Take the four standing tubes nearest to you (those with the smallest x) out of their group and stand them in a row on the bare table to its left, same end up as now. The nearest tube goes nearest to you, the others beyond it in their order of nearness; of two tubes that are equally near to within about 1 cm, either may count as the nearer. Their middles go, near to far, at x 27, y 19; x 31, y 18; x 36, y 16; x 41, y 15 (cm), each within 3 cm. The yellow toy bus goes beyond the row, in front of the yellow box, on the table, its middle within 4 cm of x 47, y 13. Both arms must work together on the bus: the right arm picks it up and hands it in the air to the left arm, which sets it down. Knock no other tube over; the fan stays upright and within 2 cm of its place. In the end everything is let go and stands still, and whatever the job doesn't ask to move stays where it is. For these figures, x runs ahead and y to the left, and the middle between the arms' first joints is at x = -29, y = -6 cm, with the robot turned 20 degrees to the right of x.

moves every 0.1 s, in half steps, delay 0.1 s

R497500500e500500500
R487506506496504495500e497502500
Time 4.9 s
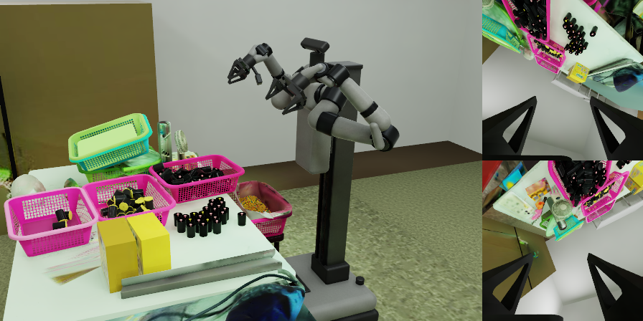C520 R484603779428563471502460408089e556630845 L527603660427563473560541432089e626631660

R475510511489508491500e494504500
R461514516484514487500e489506499
R450518522480518483500e486508499
R443524526477520480500e485510497
R437532528475522477500e482512497
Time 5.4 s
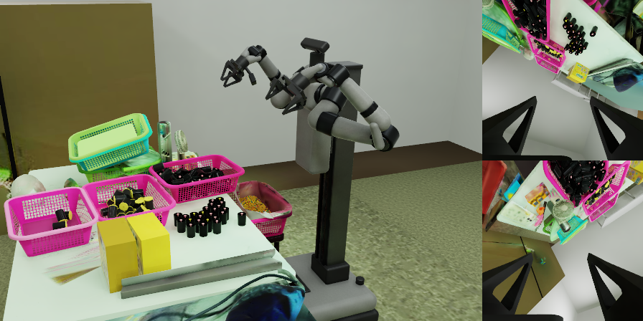C520 R474607781434569469486449415089e553632845 L527603660427563473560541432089e626631660

R433540529473526475500e480514496
R430550529472528474500e479516494
R430558526472530471500e478516496
R432568522473530468500e476516494
R437576515474530467500e475516493
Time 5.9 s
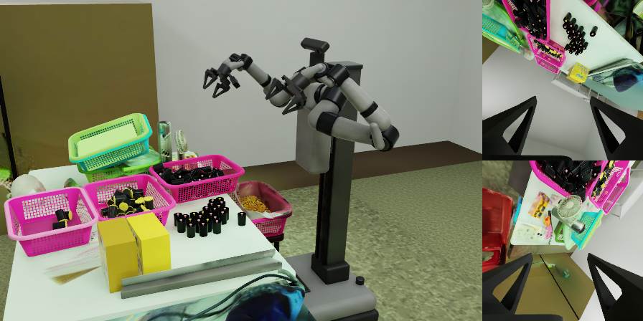C520 R458622787447578467452440436089e548635844 L527603660427563473560541432089e626631660

R443584510477530467500e474518491
R449588505478530469500e475518490
R456590498481528469500e475516490
R465592493485528468500e474516488
R474592488488526468500e475514487
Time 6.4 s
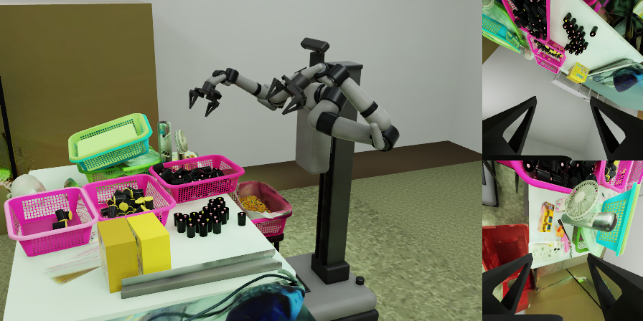C520 R447646787464586464421451462089e541639842 L527603660427563473560541432089e626631660

R484588485491522471500e478514487
R491584484493520474500e482512489
R496576483496518477500e484512487
R498566483496516480500e485510489
R503554485498514483500e488508489
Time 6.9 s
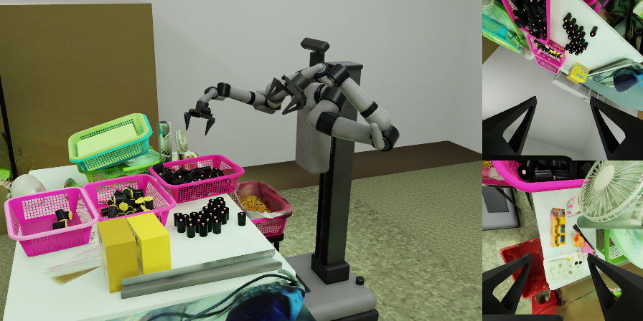C520 R446667781481591463407472478089e537641839 L527603660427563473560541432089e626631660

R502546487500510487500e491506492
R502532490501506492500e493506492
R499520496502506496500e496504495
R497508500e499502498
R498504501
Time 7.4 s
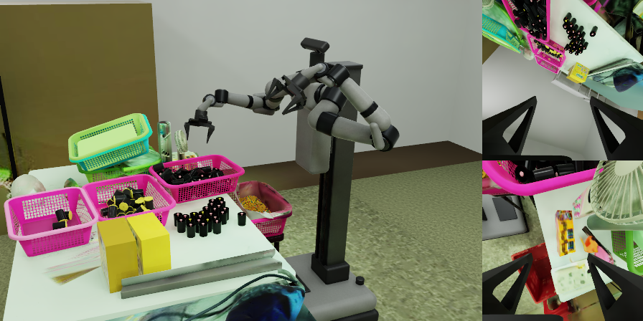C520 R447674779486592464404479484089e535642838 L527603660427563473560541432089e626631660

R498504501
R498504501
R498504501
R498504501
hold
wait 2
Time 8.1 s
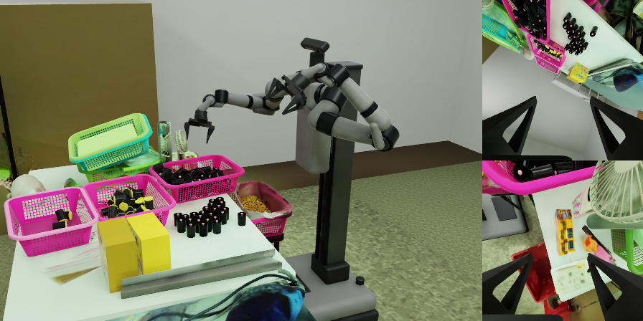C520 R447674779485592465404479484089e534642837 L527603660427563473560541432089e626631660

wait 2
R490518504500494500489
R481538509500490500489
R472554514500486500493
R465556514498484501500e470472502
R470552508500488503500e470474499
R477542501501492502500
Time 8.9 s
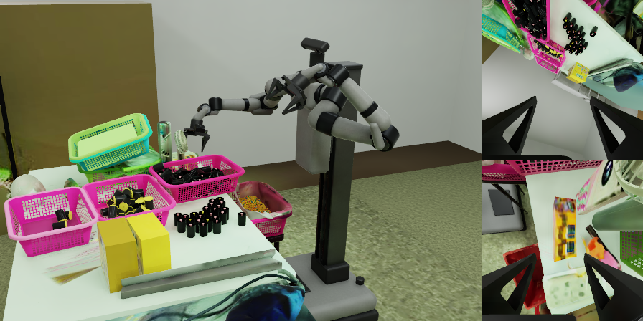C520 R441689782490592463405480475078e531641836 L527603660427563473560541432089e626631660

R485530489501494502500
R487528488
R491520487
R494516490
R493510492
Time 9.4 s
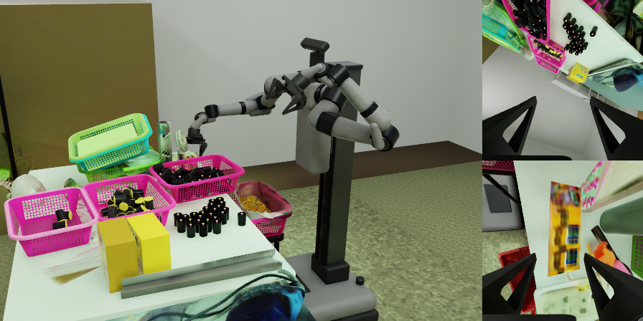C520 R439696779491592463406480473078e528641834 L527603660427563473560541432089e626631660

R495510494
R496504495498498501460
R496500498498498501460
R496496498498500501460
R497496500500500500460
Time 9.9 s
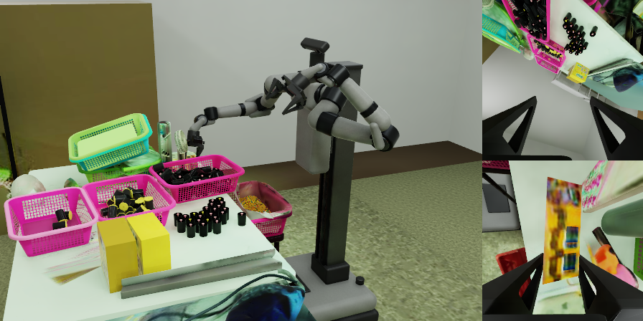C520 R439698778490592463406479473051e527642833 L527603660427563473560541432089e626631660

R500498500500500500460
R500498500500498500460
hold
hold
hold
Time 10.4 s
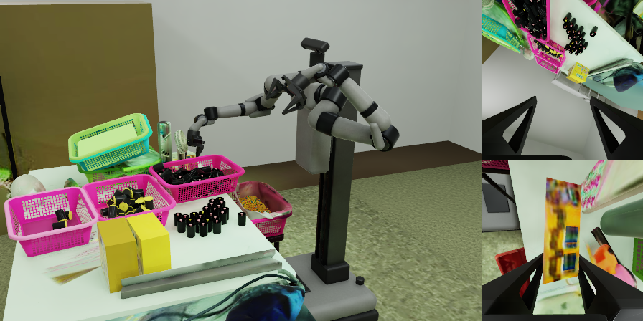C520 R439698778490592462406479473051e528641834 L527603660427563473560541432089e626631660

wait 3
R507478508
R515458514
R524438519
R535436520500496497490
R548426516497492497490
R554416511497488497490
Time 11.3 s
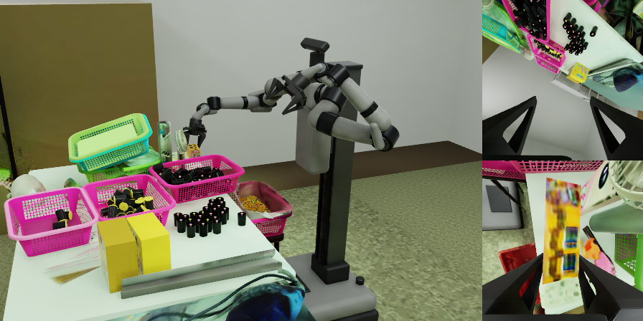C520 R443680782488591461408476471051e531637839 L527603660427563473560541432089e626631660

R553422475496484495490
R548430443493482495490e493468514
R535448409492480497490e468444512
R514456400494482502490
R509466389494482502490
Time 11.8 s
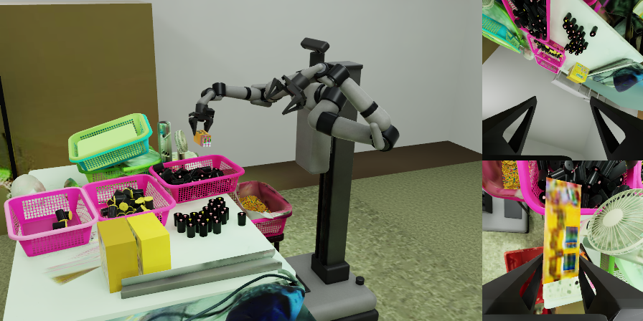C520 R452665767497589454413476458051e529631840 L527603660427563473560541432089e626631660

R503460387494484505490
R493458387494486508490
R484456384492488509490
R482466381490488506490
R485472378490488504490
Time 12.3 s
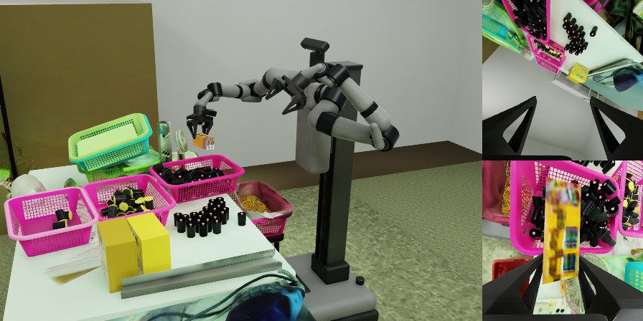C520 R453659739502586450420471448051e514626830 L527603660427563473560541432089e626631660

R488478379491488502490e444516417
R488478379494488502490e445506412
R485478378493488504490
R488478376493488504490
R492482375494486502490
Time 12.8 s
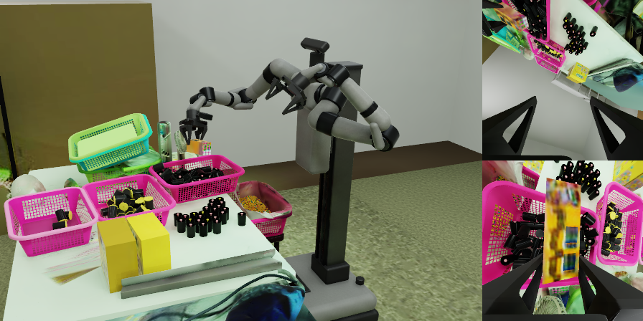C520 R449657710505584446425467443051e502629809 L527603660427563473560541432089e626631660

R496484374493484501490
R494482380493486501490
R495484388494486502490
R500488415496488501490
R504488438496492501490e491478450
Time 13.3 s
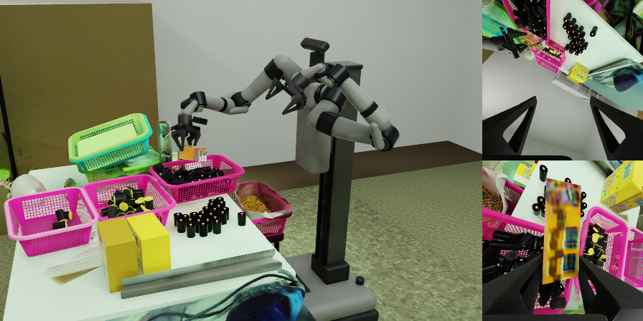C520 R447655684511581443432464436051e496629787 L527603660427563473560541432089e626631660

R502494472e494484478
R498496489
R502498496
R503496495
R502496496
R502498496
R502498496
R502498496
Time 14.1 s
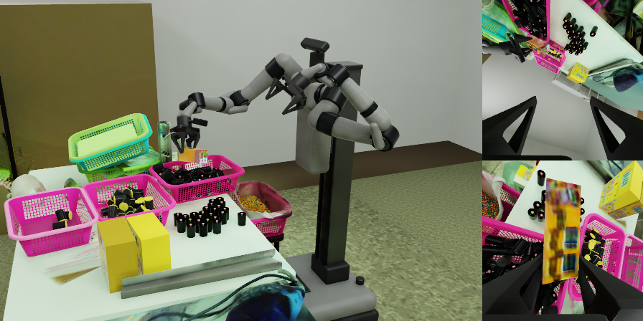C520 R447655681512582443433464435051e496627783 L527603660427563473560541432089e626631660

hold
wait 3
L497500500503500500500e499500498
L494500500507500502500e497500497
L487498498515502503500e492502494
L479496497525502505500e488502489
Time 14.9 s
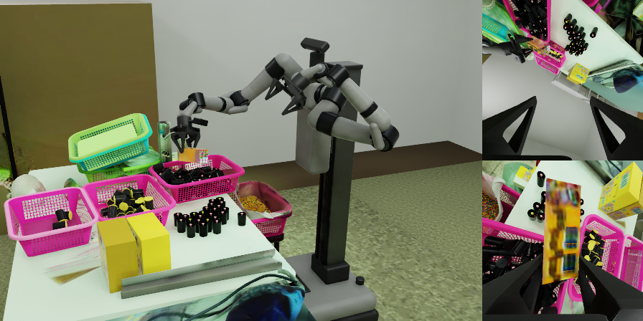C520 R447655680512581443433464435051e496627782 L526604660427564476560544433089e625631659

L472492495533502508500e484502487
L466488495540502510500e481504484
L461488491545502509500e477504483
L457488487550500509500e476504481
L453488485555500508500e473504481
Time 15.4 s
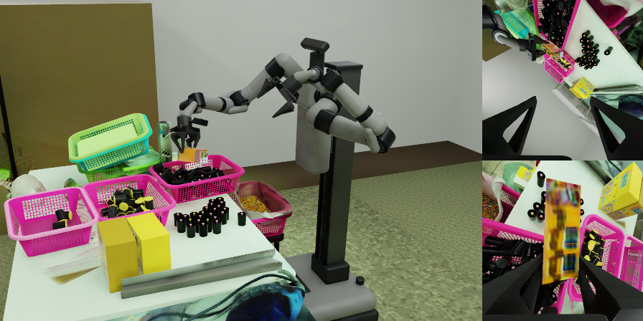C520 R447655680512581443433464435050e496627782 L516604658423564501556568453089e620632655

L450490482556498507500e472504480
L446492481558496506500e469502479
L442496479561494503500e467502481
L438502477561494500500e466500479
L438508477560492496500e465500480
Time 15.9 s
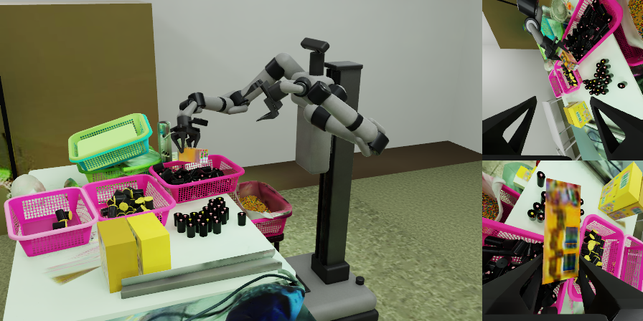C520 R447655680512581443433464435050e496627782 L502605654423555531557582495089e613632650

L436516478557490493500e466498482
L437524483556490491500e467498483
L439534487555488487500e468496485
L441544490551488482500e467496486
L445548495544488480500e468494488
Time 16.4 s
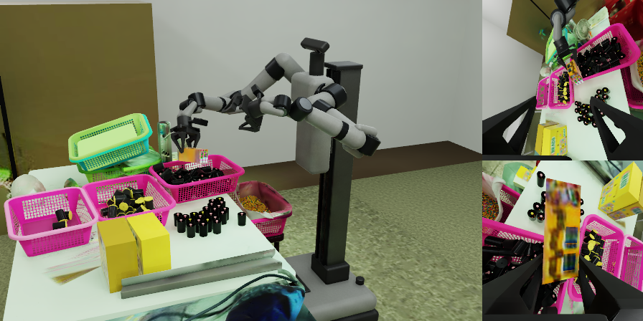C520 R447655680512581443433464435050e496627782 L486616652426545549565566538089e605631646

L450550501540488479500e470494489
L457554505537488479500e472494489
L465556509533490477500e475494493
L471556509529490478500e478494493
L476548512523492480500e479494494
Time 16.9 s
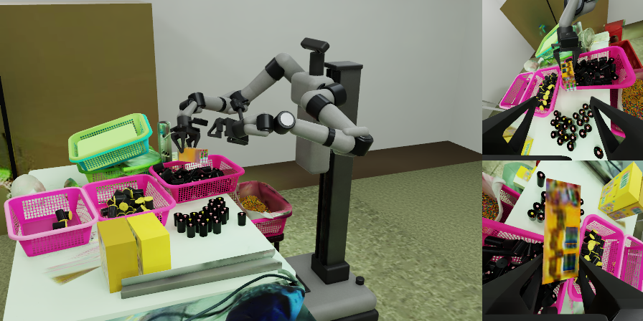C520 R447655680512581443433464435050e496627782 L476632654431544557572535560089e598630644

L482544513517492483500e483494496
L487534509514494485500e486494496
L491526505511496488500e490496498
L494514500505496493500e493498498
L496502498e497500500
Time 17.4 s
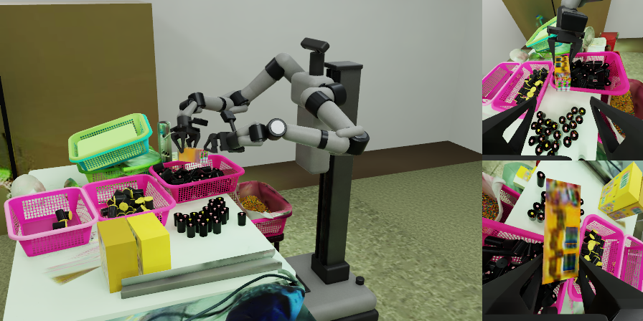C520 R447655680512581443433464435050e496627782 L474641657434547559573520565089e595629643

hold
hold
hold
hold
L485506513500500500477
L471514528498500501477
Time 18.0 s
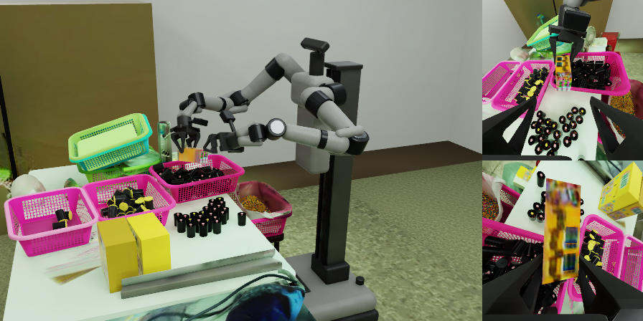C520 R447655680512581443433464435050e496627782 L473641658434546559573520566079e593629643

L461518534498500501487
L455516534497500503500
L457516529
L461514526
L469512516
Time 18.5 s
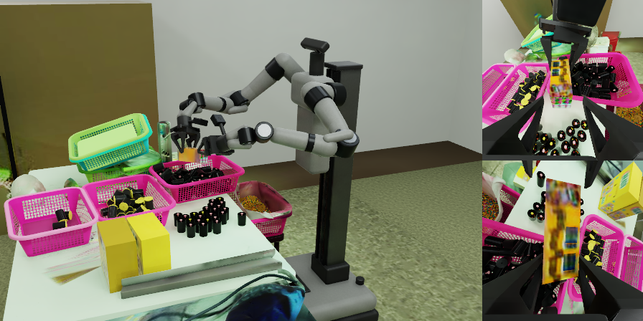C520 R447655680512581443433464435050e496627782 L463647668434547559573521565065e586631644

L476510512
L482508507
L485508507
L491506502500498500460
L495504497500498500460
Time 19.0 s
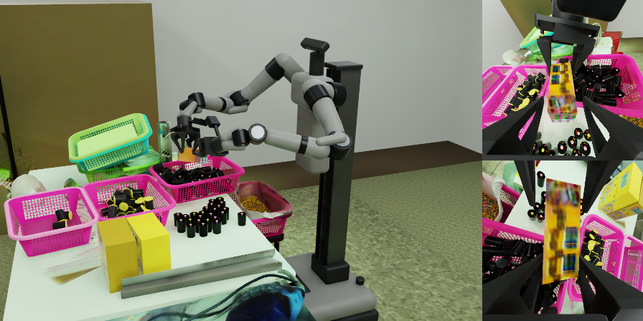C520 R447655680512581443433464435050e496627782 L460649671434546559573521565052e582634645

L498502494499498498460
L499504496499500498461
L500504497499500498461
L499504496500500500461
L502504496
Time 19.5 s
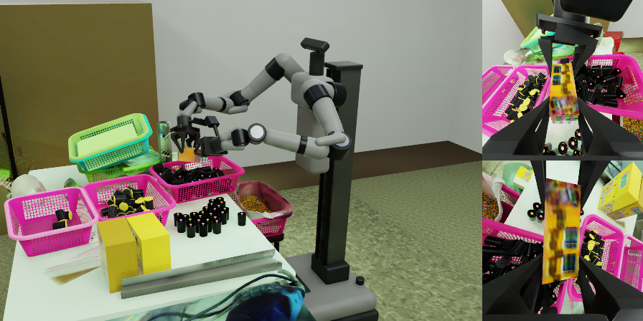C520 R447654680512581443433464435050e496627782 L459649671434546559573521565040e581634645

L502504496
L502504496
L500504497
L500504497
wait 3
R500500500500500500534
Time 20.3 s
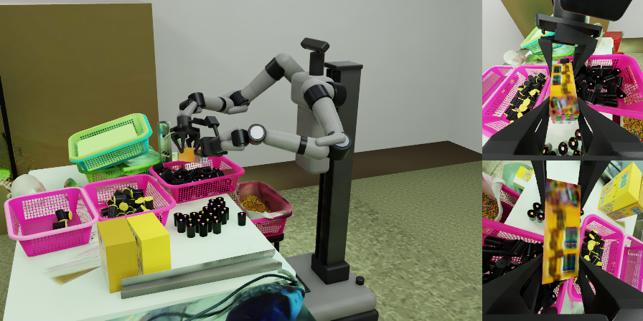C520 R447654680512581443433464435050e496627782 L459649671434546559573521565040e581634645

R500500500500500500534
R500500500500500500531
R500500500500500500511 L501492507
L499490508
L500492506
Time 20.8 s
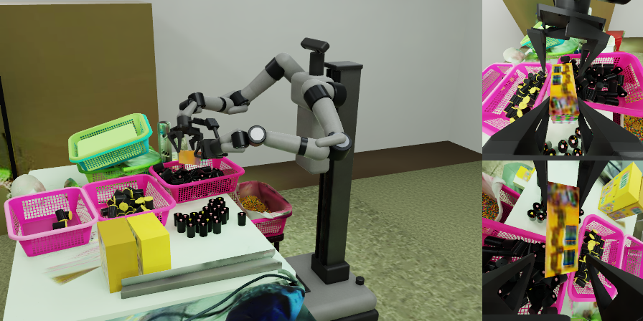C520 R447654680512581443433464435083e496627782 L459651669434547558572521566040e582634646

L500492506
L500494506
L500496503
hold
R495486515 L517494483500496500490
R489472530 L532490467501492502490
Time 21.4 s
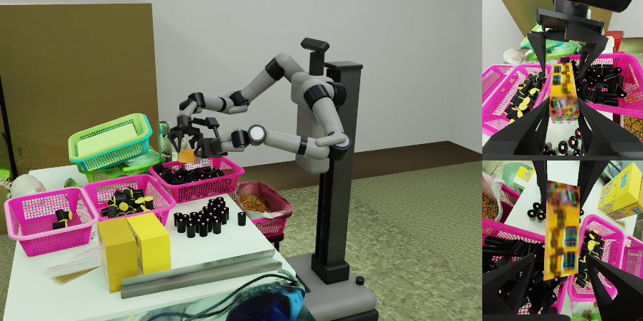C520 R447654680512581442433463435083e495626784 L460649670434546559573521566040e584634645

R476454558 L546498428503480500490
R468448576 L553514409506472500490
R461454589 L540532397508464501490
R459466593e497460558 L524544397511460501490
R461478592e499458554 L509550394513458502490
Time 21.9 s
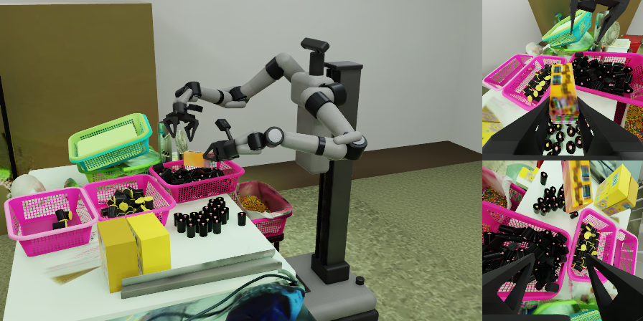C520 R440643697512580441433463435083e495622792 L469649649420541543554519582040e594635645

R455476589 L496548382514454504490
R470484563 L490546384512454505490
R481490545 L491544386512454505490
R494494521e499472514 L491544389512454505490
R499498508e498468510 L490542387512452505490
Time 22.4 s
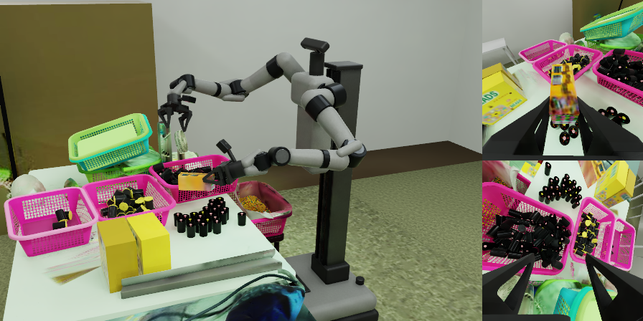C520 R434640711512581442433464435083e495616800 L467659621407534513518511598040e593643650

R495496504 L490540387512454505490
R497494503 L490540387511454506490
R497496503 L490540390511456506490
R497496503 L486540398511458506490
Re500478503 L481546435507474505490
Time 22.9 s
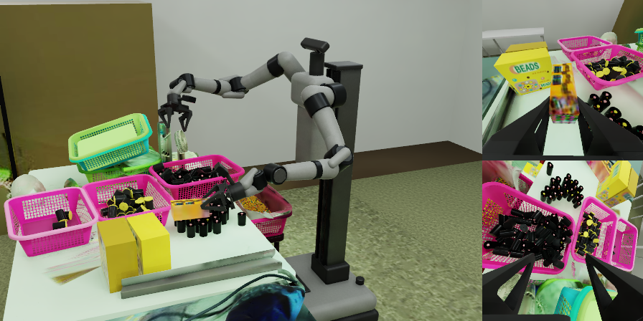C520 R434639711512581443433464435083e495613801 L466671593407532480479500598040e583648654

Re500474503 L475552468501488504490
R497496503 L482554492
L493550498
L497536500
L498526501
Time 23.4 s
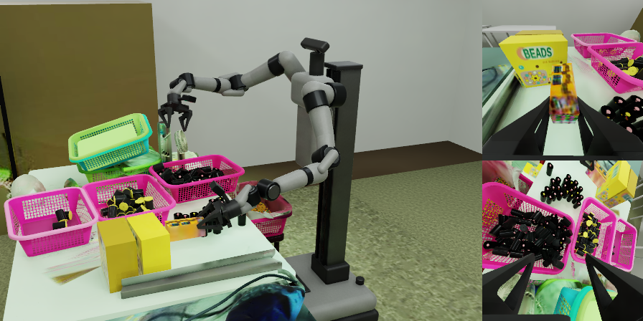C520 R434639711512581443433464435083e495610802 L463682589408530474473499596040e574650656

L497520503
Re500480503 L498520501
Re500480500 L498514501
L500508503
hold
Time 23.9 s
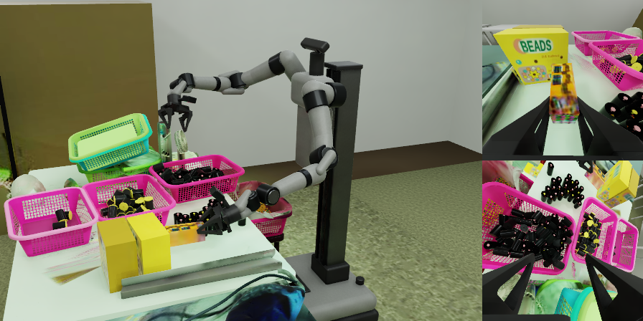C520 R434640711512581443433464435083e495608802 L463685589408530474473499596040e573650657

hold
hold
hold
L501504502
L501504502
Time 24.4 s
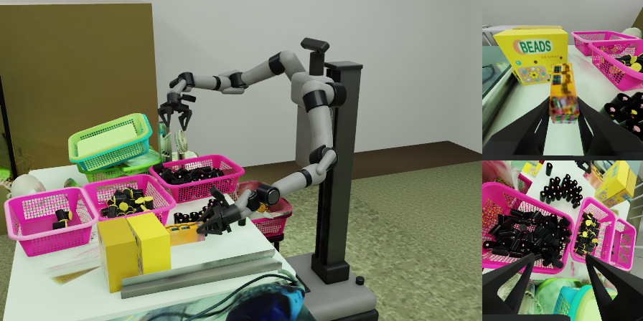C520 R434639711511581442433463435083e495608802 L462685589408530474473499596040e573650657

L500504500
hold
hold
hold
hold
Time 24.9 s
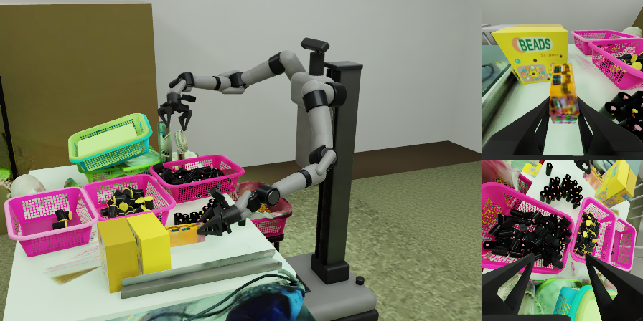C520 R434639711511581442433463435083e495608802 L463686589408530475473499596040e572650658

L499510496500498500505
L499524490
L499534493
L500534500
L497522503
L496516501
